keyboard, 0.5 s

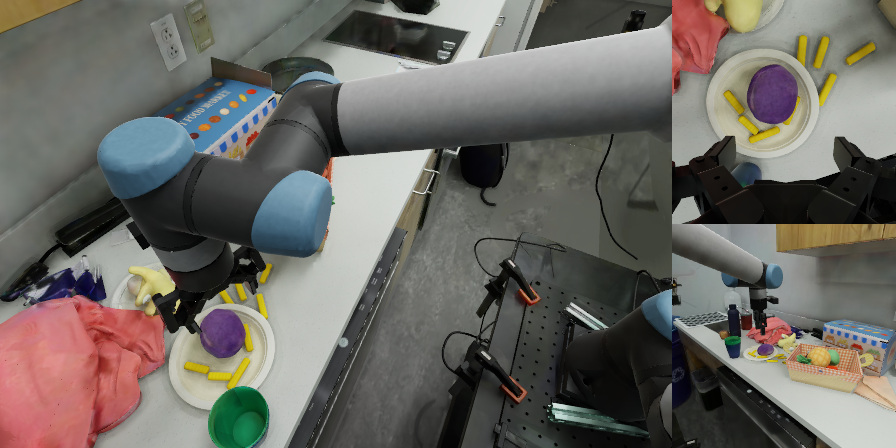R -163 489 243, 0 100 0, 74 0 67, 85. Camera 631, 0 77 63, 100 0 0

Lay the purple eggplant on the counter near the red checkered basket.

> a26 f12 s8 q1
